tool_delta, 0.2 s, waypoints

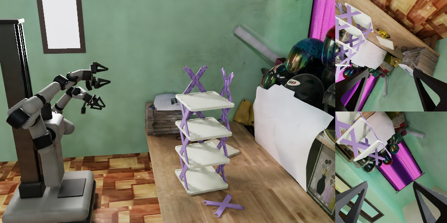R -329 414 1708, 93 11 36, -23 -58 78, 90. L -438 704 2015, 79 60 8, -43 45 78, 89. Base. Camera 1079, 0 34 94, 100 0 0

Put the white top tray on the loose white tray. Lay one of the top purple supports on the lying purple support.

R500500500500500500499 L500500500 B510497500
